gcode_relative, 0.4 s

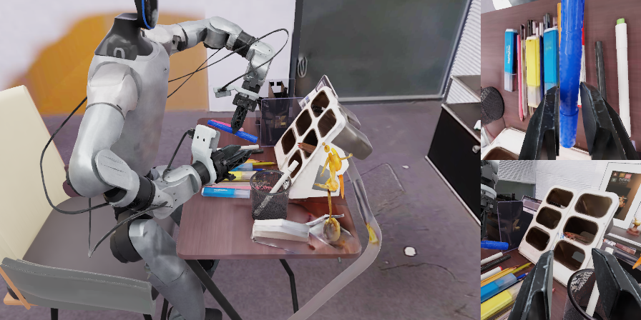R 239 -93 169, 68 73 4, 72 -68 13, 31. L 201 123 90, -34 -46 -82, -11 89 -45, 14. Camera 295 -835 654, -7 82 -57, 100 8 -1

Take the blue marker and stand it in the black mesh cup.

T1 G91 G1 X-12.3 Y14.7 Z0.5 A2.2 B-9.2 C4.3 S31.7
T2 G91 G1 X10.5 Y-36.7 Z17.7 A-7.0 B9.9 C9.7 S0.0
